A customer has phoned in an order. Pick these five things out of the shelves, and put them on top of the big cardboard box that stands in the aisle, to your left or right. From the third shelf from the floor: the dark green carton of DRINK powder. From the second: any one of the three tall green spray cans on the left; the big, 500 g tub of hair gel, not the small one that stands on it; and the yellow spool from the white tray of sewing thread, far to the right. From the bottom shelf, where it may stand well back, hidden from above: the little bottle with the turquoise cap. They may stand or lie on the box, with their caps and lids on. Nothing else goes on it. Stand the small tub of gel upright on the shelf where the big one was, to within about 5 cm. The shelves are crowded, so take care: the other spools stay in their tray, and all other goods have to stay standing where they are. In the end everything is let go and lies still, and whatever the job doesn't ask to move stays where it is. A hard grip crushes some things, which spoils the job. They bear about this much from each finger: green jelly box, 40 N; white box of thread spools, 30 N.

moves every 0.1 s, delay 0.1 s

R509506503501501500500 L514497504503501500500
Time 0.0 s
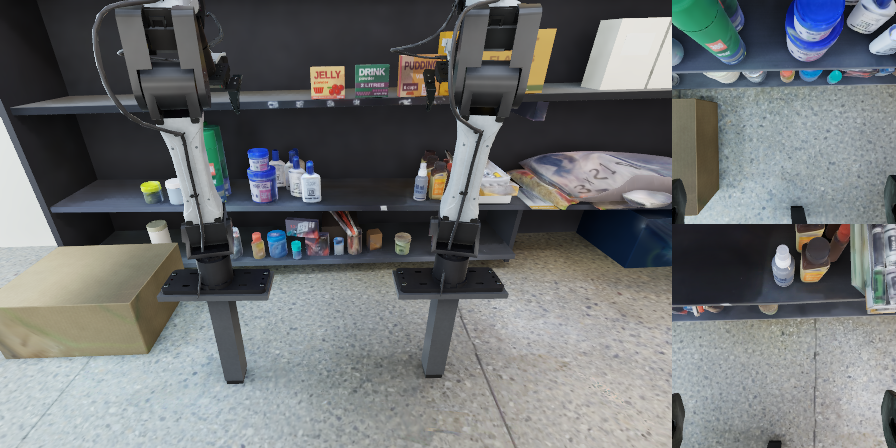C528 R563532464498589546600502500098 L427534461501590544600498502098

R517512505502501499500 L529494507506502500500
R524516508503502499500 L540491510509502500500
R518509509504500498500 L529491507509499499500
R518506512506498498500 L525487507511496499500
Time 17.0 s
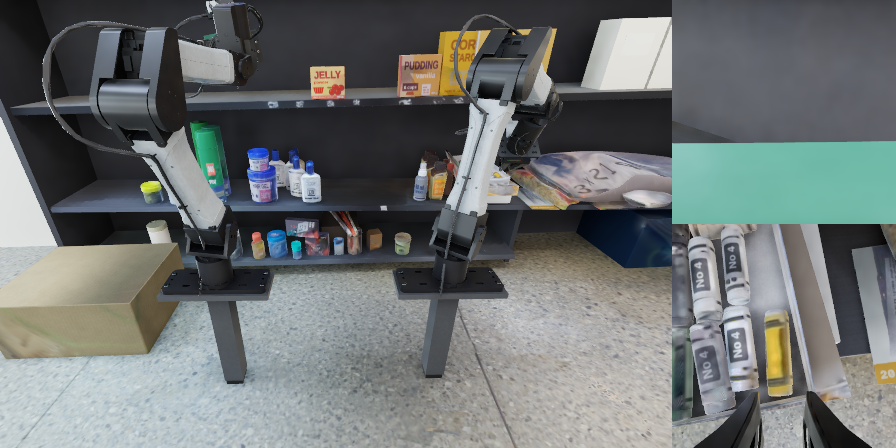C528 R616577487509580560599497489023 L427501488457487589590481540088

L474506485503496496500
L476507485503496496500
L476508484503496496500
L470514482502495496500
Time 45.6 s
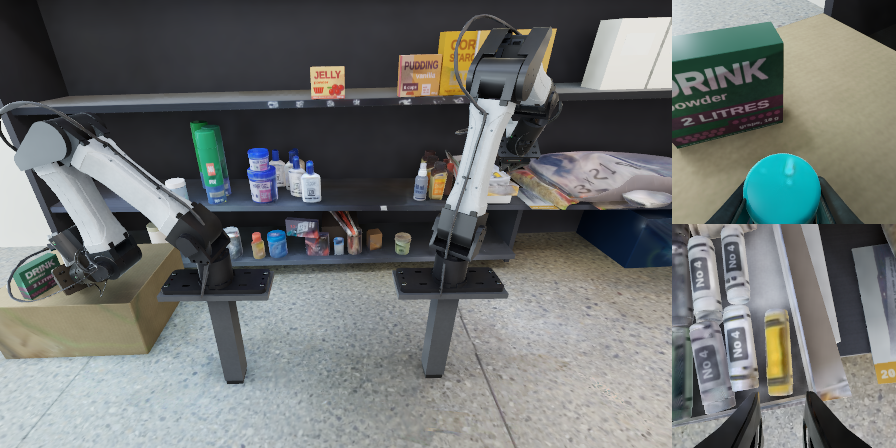C528 R616577487509580559599497489023 L335624426424542550554497584029

L499509502
L499510503500502500504
L500510502
L500510502500502499490
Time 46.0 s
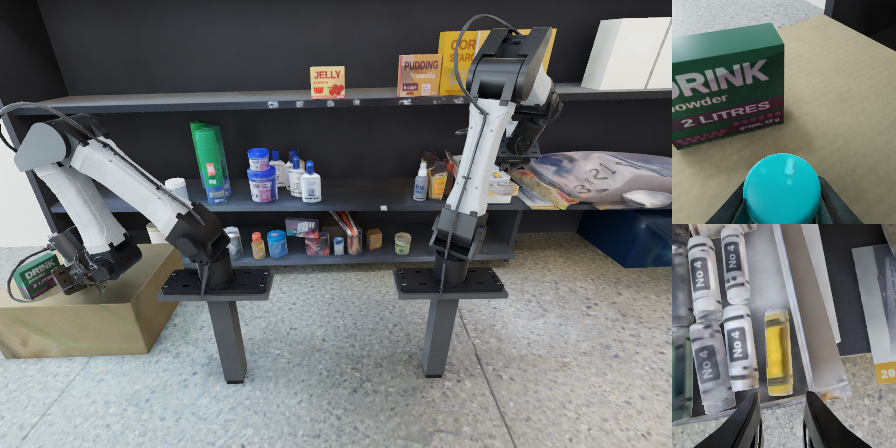C528 R616577487509580559599497489023 L334624426424542550554498584029

L501509502
L500505501500502500504
L501505501
L502505500500501499490
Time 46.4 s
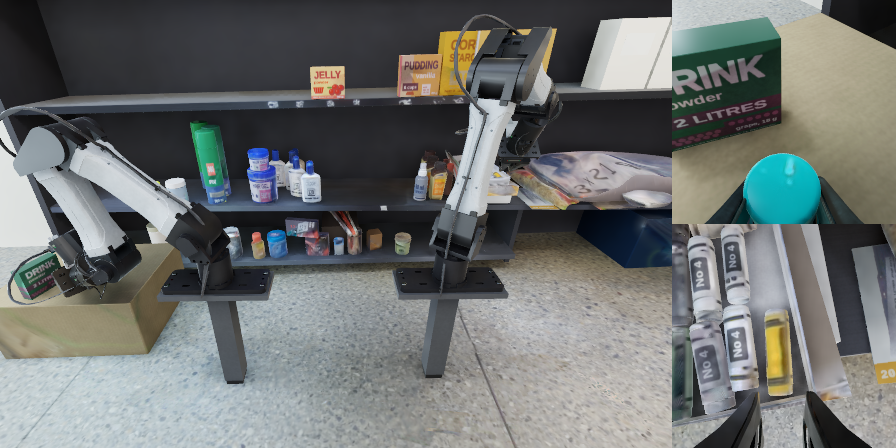C528 R616577487509580559599497489023 L334625426424541551555498583029

L502504500
L502503500
L502503500500500498504
L502503500
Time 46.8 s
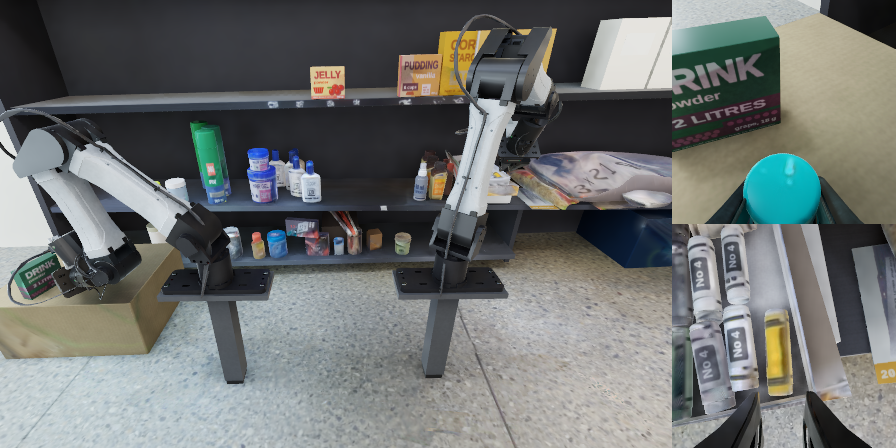C528 R616577487509580559599497489023 L334625426425541551556498583029

L502503500500500498490
L502503500
L502503500
L502503500499500498504
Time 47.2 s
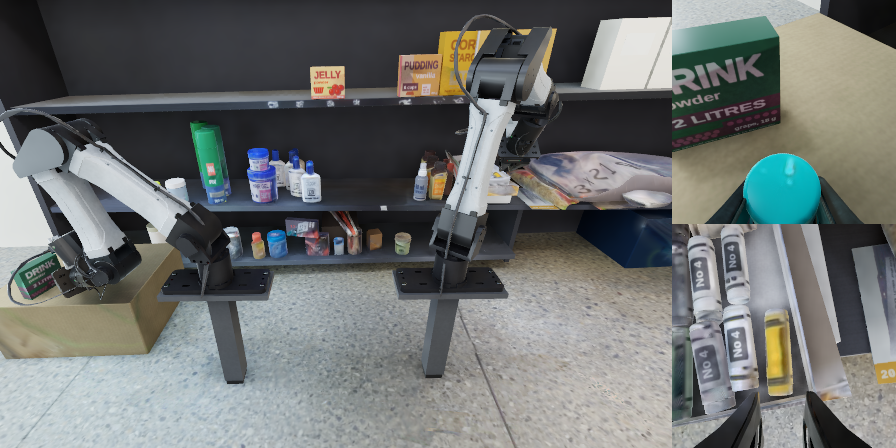C528 R616577487509580559599497489023 L334625426425541552556498583029

L502503500
L502503500500500498490
L501502500
L501502500500500499504
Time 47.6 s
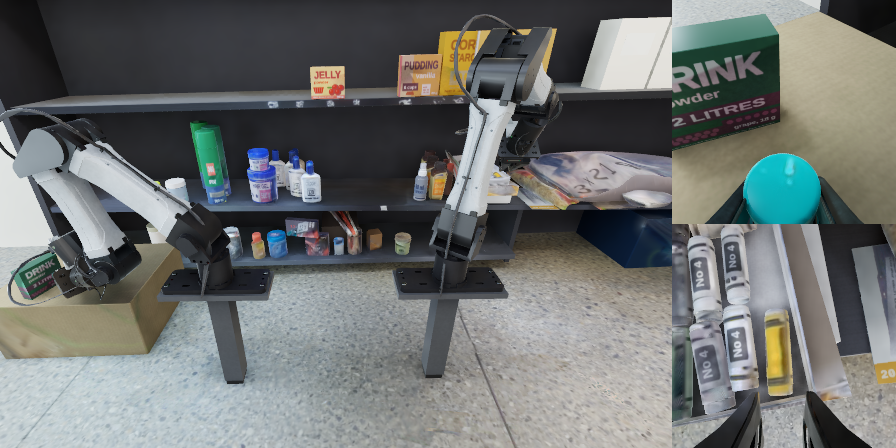C528 R616577487509580559599497489023 L334625426425541551556498583029

L501502500
L501502500500500499490
hold
R501508507499499501500 L501501500500500499522
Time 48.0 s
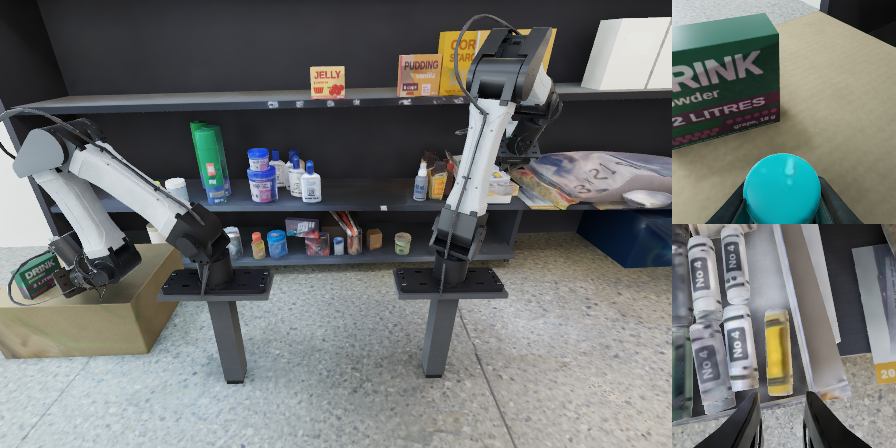C528 R616577487509580559599497489023 L334625426425541552556498583029

R501516514498497502500 L501501500500500499522
R501521519497497502500 L500500500500500500516
R501519522498496502500 L498495500
R500514521499496501500 L503487495500499503500
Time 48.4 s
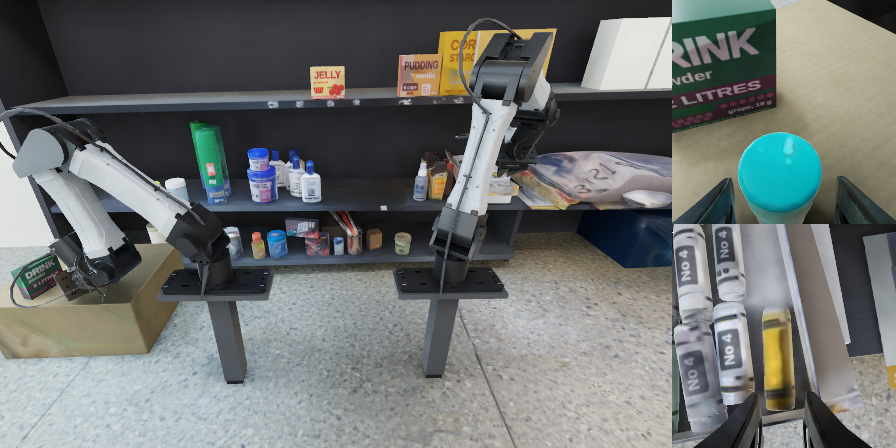C528 R616583490505582557600500491023 L335628426427545551556496583051

R501513520499497501500 L510482491500498502500
R501509515 L515477487500497502500
R500506510 L514469485500496504500
R500503505 L504470490501497506500
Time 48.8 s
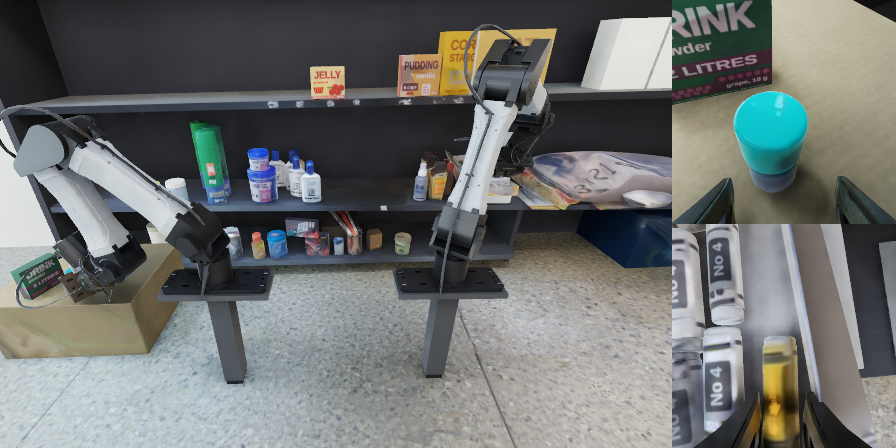C528 R616586494504583556600501493023 L342627423428549550554494584051

R500502504 L497475494501498507500
R500502504 L493481498501499507500
R500502504500499500487 L494483499501499506500
R500502504500499500487 L494483499501499506500
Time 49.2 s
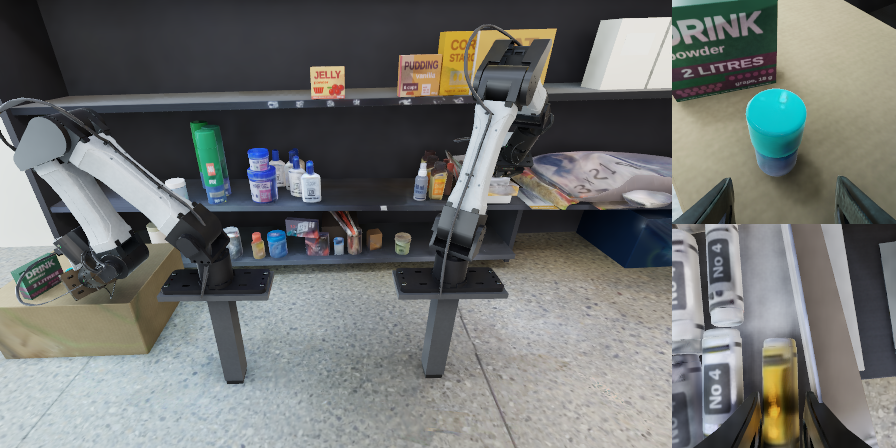C528 R616586494503583556600501493017 L343625422427548549553494585051

R499501503500499500493 L494483499501499506500
R498501502500499500494 L494484499501499506500
R498501502500499500494 L495488499500499505500
R498501501500499500494 L497493499
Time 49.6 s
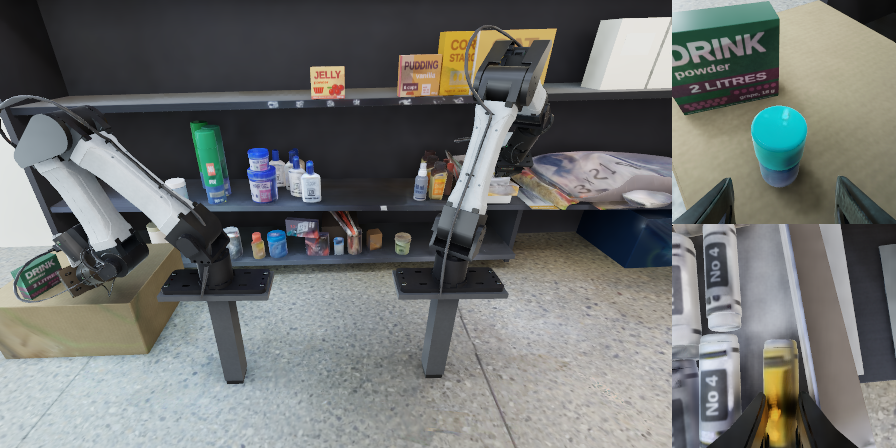C528 R617586495503583556600501493016 L341621422425544549553496585051

R499501501500499500504 L499498499
hold
R499495500501500499500
R499489500502500498500
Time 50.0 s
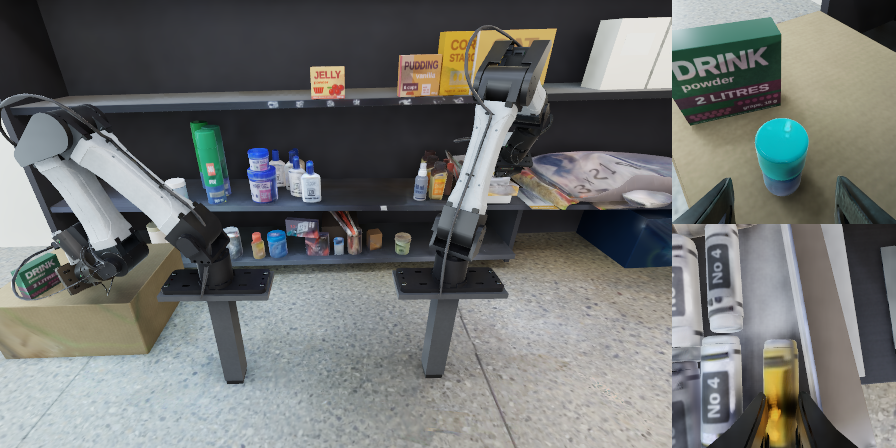C528 R616586495503583556600500494016 L341620422425543549553496585051

R499484500503500498500
R500481500504500497500
R501478499504500497500
R501478499504500497500
R501475499505500496500
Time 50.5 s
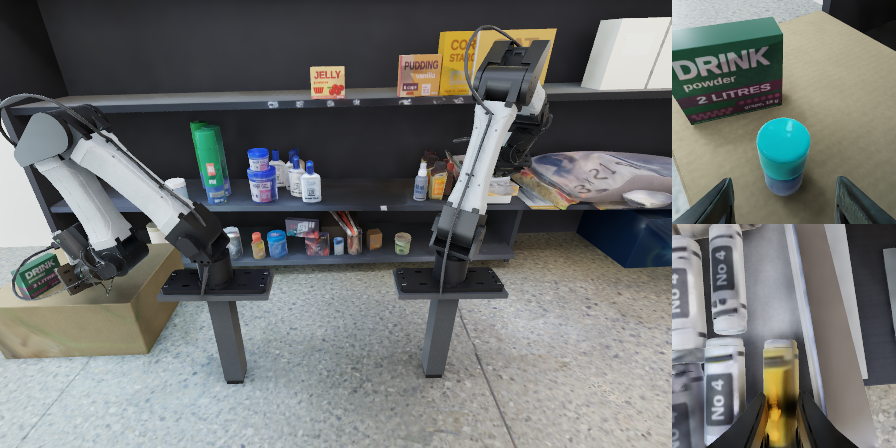C528 R616586495503583556600500494016 L341620422424544549553497585051

R501472499505500496500
R501469499506500495500
R501466499506501495500
R501467499506501495500
R501470499506501496500
R502474498505501496500
R502476498505501497500
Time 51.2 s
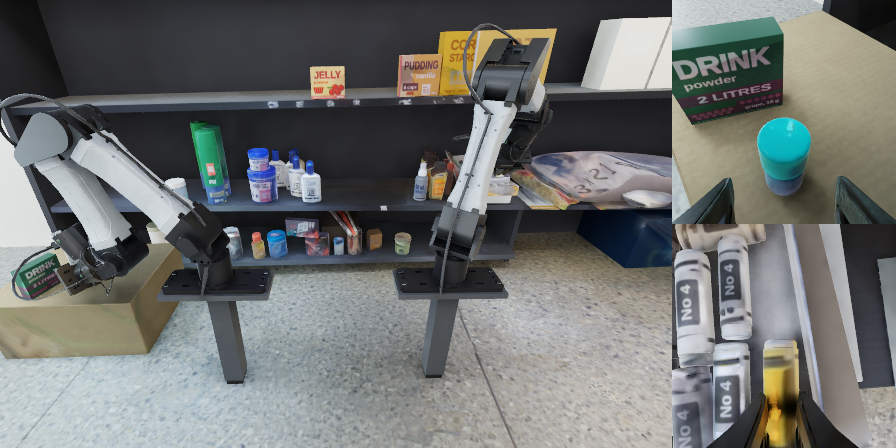C528 R616584495504582557600499494016 L341620422424544549553497585051

R502476498505501497500
R502476498505501497500
R502478498504501497500
R501485498503501498500
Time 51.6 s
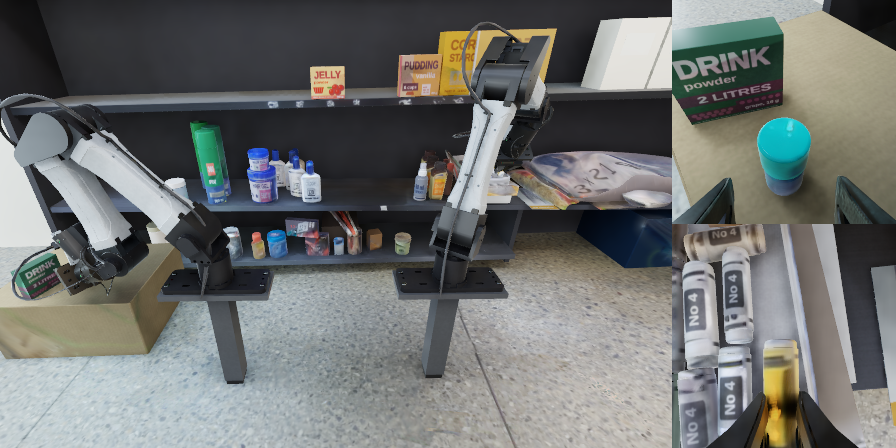C528 R616579496506580560600496494016 L341620422424544549553497585051

R501496498
R501503498
R501505498
R500505499
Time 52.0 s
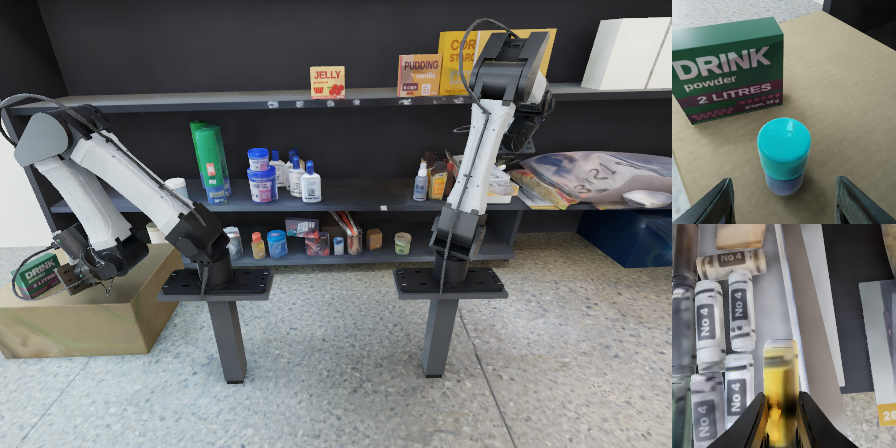C528 R616577496507579561600495494016 L341620422424544549553497585051

R499505499
R499505499
R500504499
R501502500
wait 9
R499500486500502500500 L506497500498504498500
R498498471499505501500 L513494501496509496500
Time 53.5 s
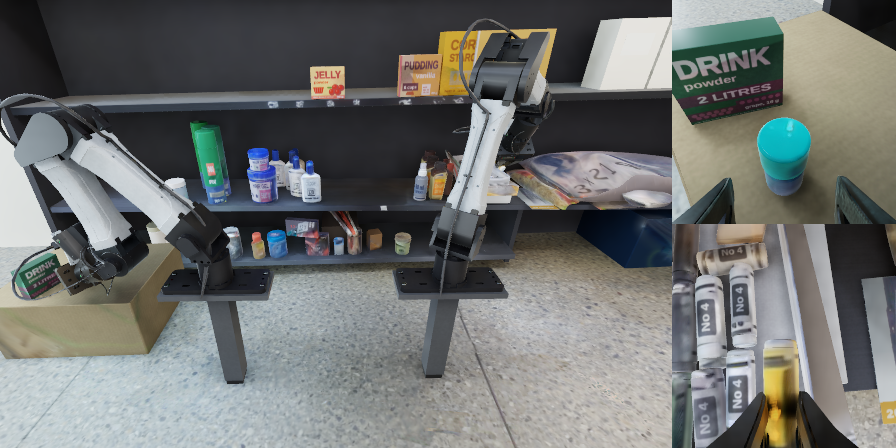C528 R616578495507579561600496494016 L342621422425544549553497585051

R497495458499507501500 L520491503494513495500
R497483455501507499500 L524489504494515494500
R487476461504501497500 L529495506494516492500
R475478466506495497500 L533500507494517491500
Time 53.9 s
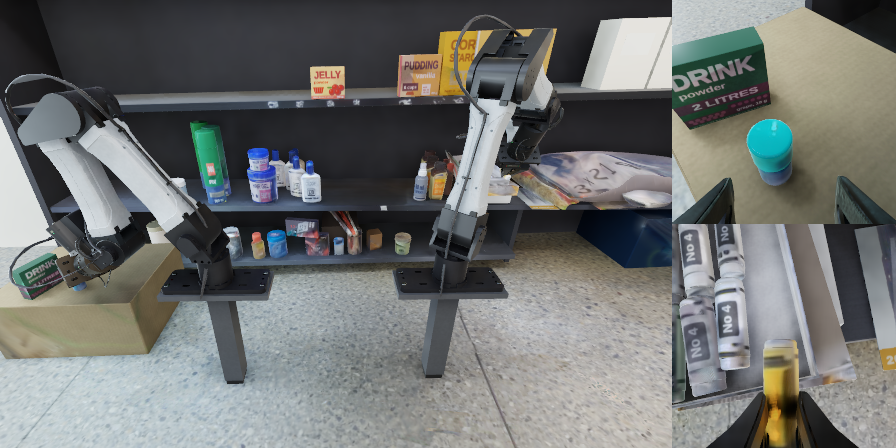C528 R615578481510580559599498486016 L346615422431549553562502579051

R473484477505493498500 L529504506496514492500
R467487487506487497500 L529504506496513492500
R462489493508483496500 L529503507496513492500
R461491495508482496500 L526500507497512493500
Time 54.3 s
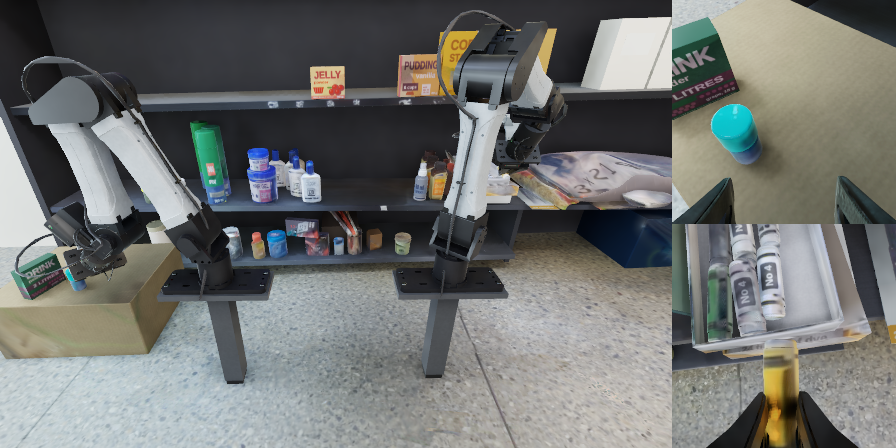C528 R607576474505577563600499493016 L353614424440556557570503571051

R458490497510480495500 L527499508497513493500
R455488502512478494500 L530500510496514492500
R457490503511479495500 L530502510497513492500
R455491504512479495500 L531501510497514492481
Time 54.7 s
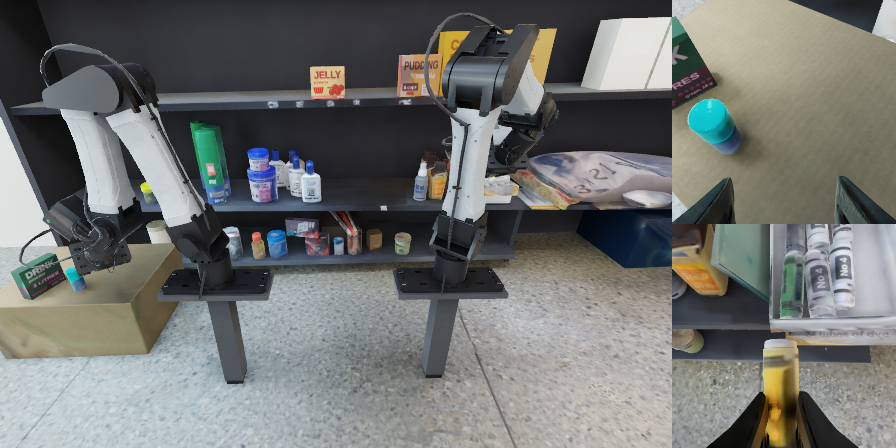C528 R595576471495572569600498510016 L358611425446560559577505564051

R454492504513478495500 L533502511497515492481
R456494503511480495500 L531501510497514492490
R455495504512479495500 L532499510498514492500
R454495505513479495500 L533499510497514492500
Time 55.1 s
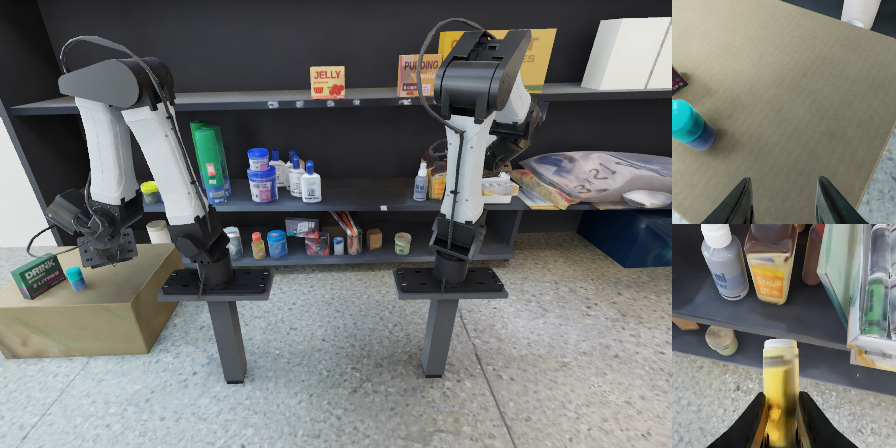C528 R583577471484566573596495526016 L364611427455565562583505555032

R457497503512480495500 L531498510498513492500
R455497503513480495500 L532497510498514492500
R455497504513479495500 L533497509498514492500
R456499503513480496500 L531496509498513492500
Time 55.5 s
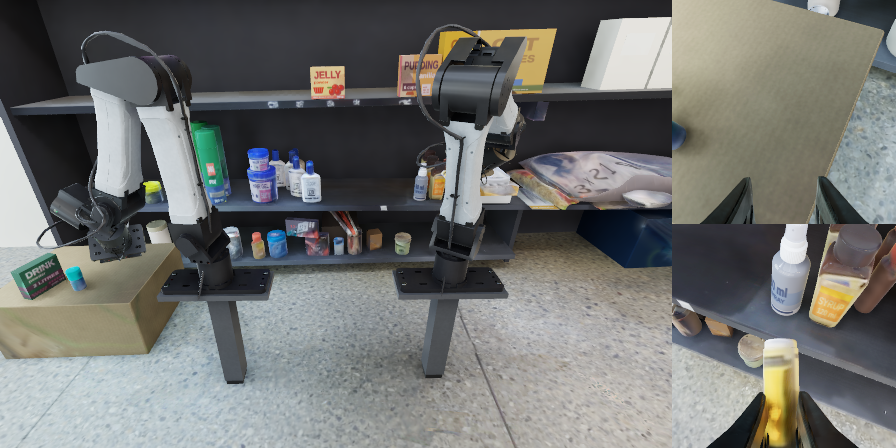C528 R570580471471560575590491542016 L371609428465570563589505545032

R456499503513480496500 L530494509498513493500
R455500502513480496500 L531493508498513493500
R456498502513480496500 L529492508498513493500
R455498502513480496500 L529491507498513493500
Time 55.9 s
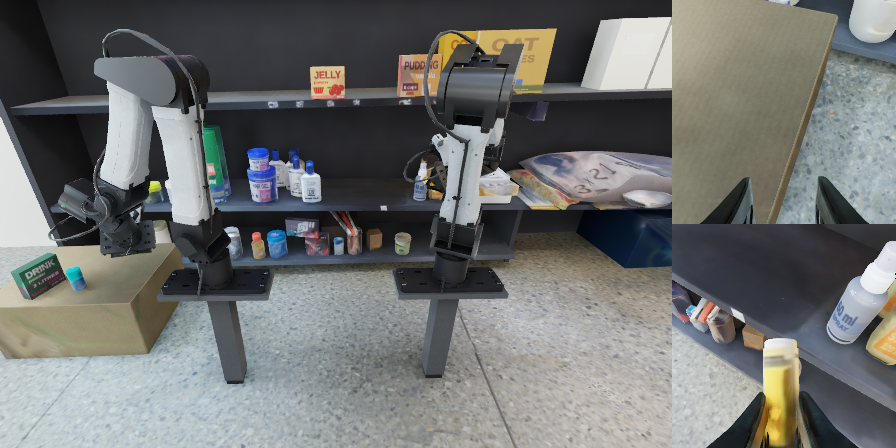C528 R557584470458554572581487557016 L379608430474573563594504534032

R455499501513480496500 L530490507498513493500
R456500501512481496500 L527489507498512493500
R456501500511480497500 L527487507498512493500
R455502499511480497500 L528487506497512493500
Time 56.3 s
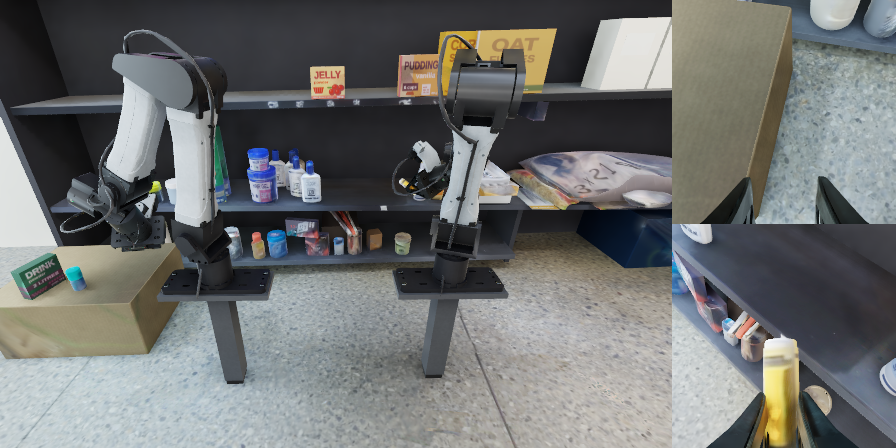C528 R544585470446549568569479570016 L387606432484577562597502523032

R458504498510481497500 L527488505497511493500
R456505496510481497500 L528488504496512493500
R456504496511480497500 L529489503495512493500
R458503495510481498500 L527489502495511493500
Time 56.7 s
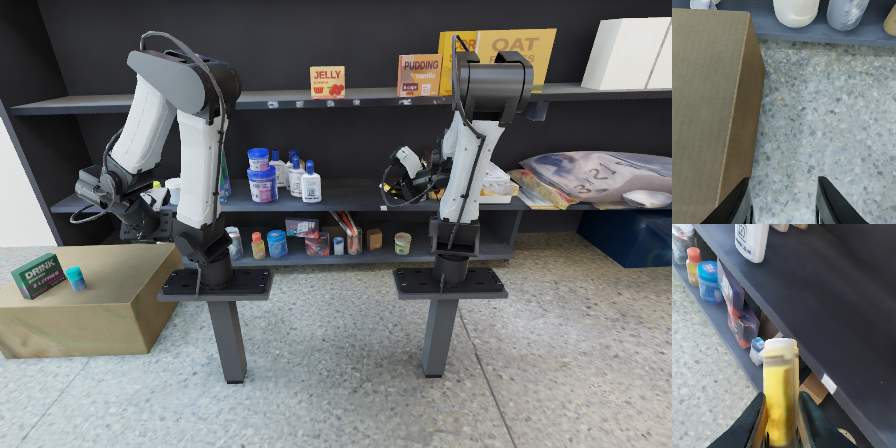C528 R530588469434546560554473580016 L394603433493579561599500511032

R458502494510481498500 L527488502495511493500
R456502493511481498500 L528487502495511493500
R459502493511482498500 L526487502495510493500
R459503491511482498500 L526487501495510493500
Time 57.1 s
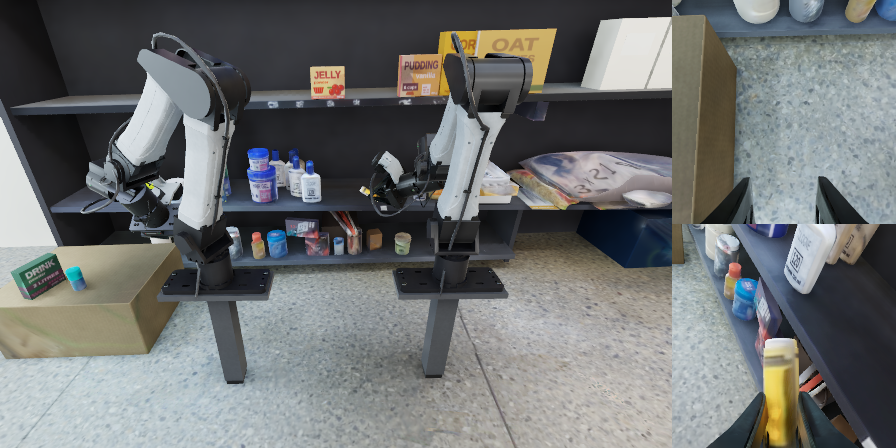C528 R517590466424543549538467587016 L401600435502582558600498499032

R458502491512481498500 L527487500495510493500
R461501491511482498500 L525487500495509493500
R459501491512482499500 L526486500495510493500
R458499493513482499500 L526485500495510493500
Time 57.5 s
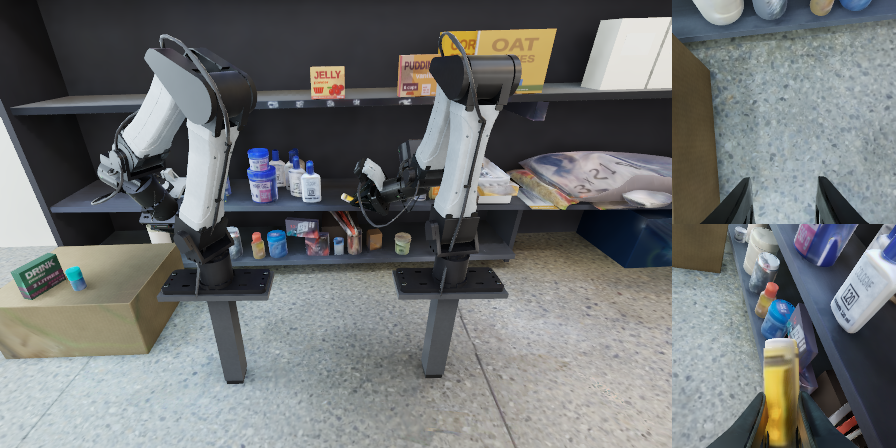C528 R506592463417541538522461590016 L408598435510584553599495489032

R459498494513482500500 L524486500495510493500
R457496496515482500500 L525485499495510493500
R456495497516482501500 L525485498494510493500
R456496495515483501500 L525485498495509493500
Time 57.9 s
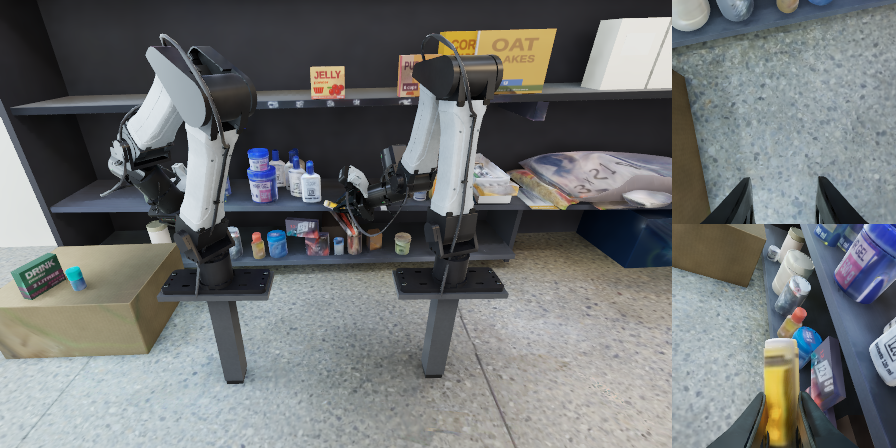C528 R493595459411539525505454589016 L414595436518586548597492478032

R456498494514483502500 L525484498495509493500
R455499493515484502500 L525484497494509493500
R452500492515483503500 L525484497494510493500
R452501491515484503500 L524484496494509493500
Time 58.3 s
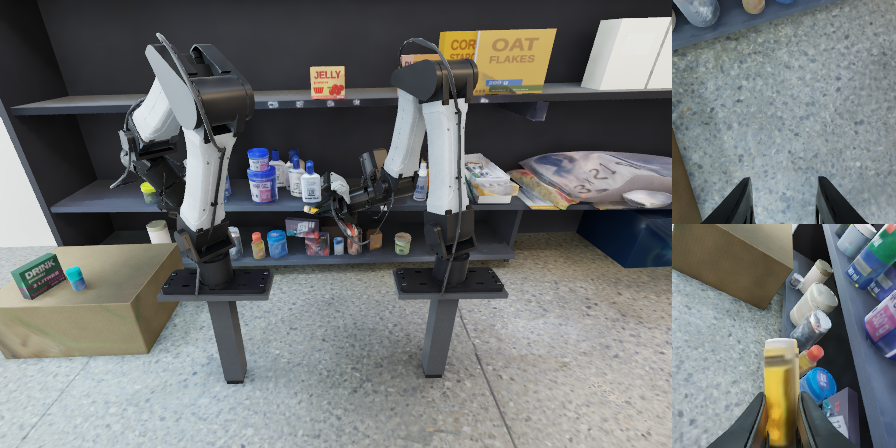C528 R480597455408536513490446584016 L420593437525587543594488468032

R452502492515485503500 L524485495494509493500
R452502492514485504500 L524485495494509493500
R463501495512489503500 L520486495495507494500
R463503495512490503500 L520488495495506494500
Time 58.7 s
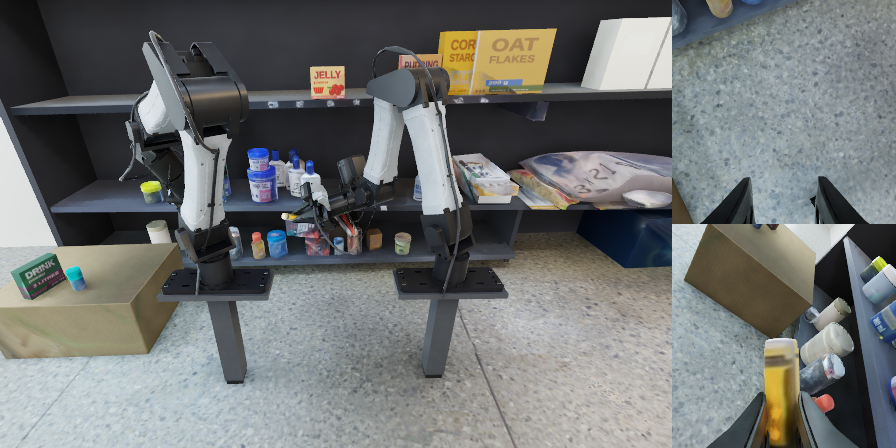C528 R467599452405532501480438575016 L425590437532587537590485460032

R461505492512489503500 L521490495495507494500
R456508490512488503500 L523490496494508493500
R462507491510490503500 L520490497495506494500
R468505493510491503500 L516495498495502494500
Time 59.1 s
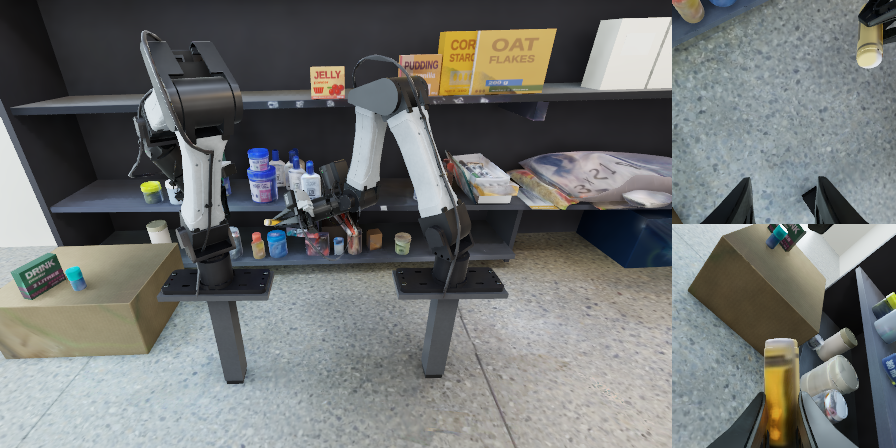C528 R456601449405530493473431567016 L430589437536588532586482451032

R472504495509492503500 L513500498495500495500
R474503494508492503500 L511503499495498495500
R477504492507493502500 L509505499496497495500
R480504492506493502500 L508507499496497495500
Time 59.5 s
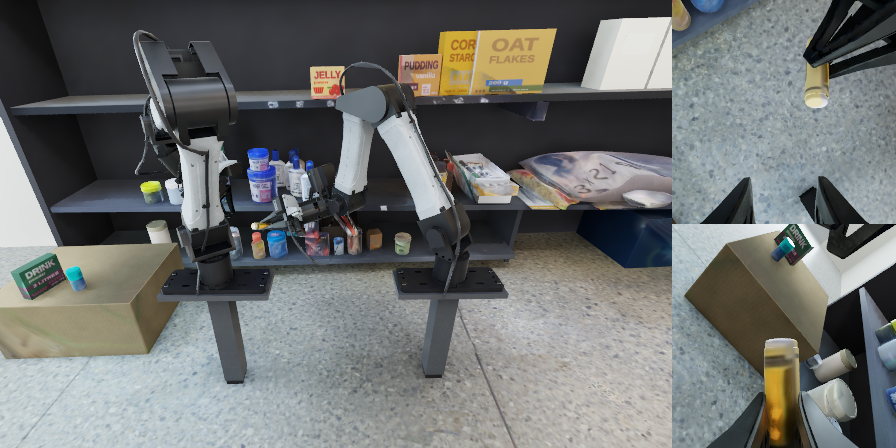C528 R449603448405528488471427561016 L433589438537588530584482449032

R483504492505494502500 L508507498496497495500
R484503493505495501500 L508506498496497495500
R486503493505495501500 L507506498496497495500
R485503493504495501500 L507507497496497495500
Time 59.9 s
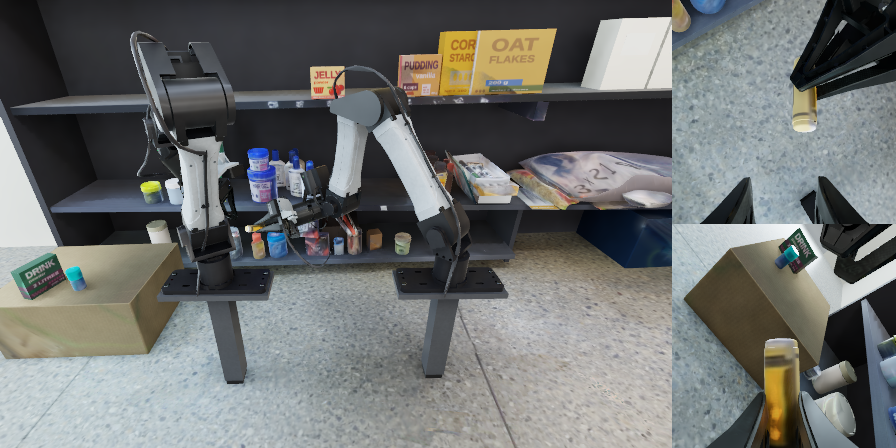C528 R445603447405527486470424557016 L433591439537588531585482450032

R485505493504495501500 L508507497496498495500
R489506493503496500500 L508505497495498495500
R491505493502496500500 L507503497495498495500
R493504494501497500500 L506503496495497495500
